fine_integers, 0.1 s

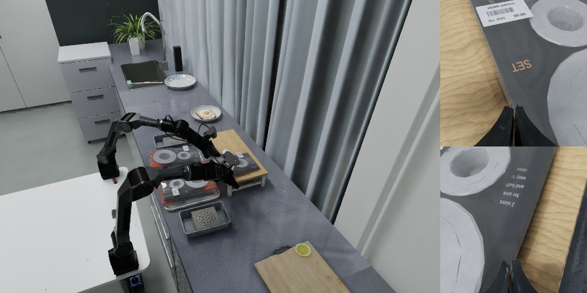R 497 -185 119, 64 43 -64, 37 -90 -23, 0. L 498 -36 120, 68 -32 -66, -33 -94 12, 0. Camera 84 -1063 977, 31 75 -59, 92 -38 0
49687,-18509,11882,-25313,-3572,-10745,0,49801,-3605,12036,26275,-3736,11552,0

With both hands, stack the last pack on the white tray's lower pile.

49114,-17558,12338,-25187,-3845,-10566,0,49140,-4741,12874,25892,-3964,11743,0
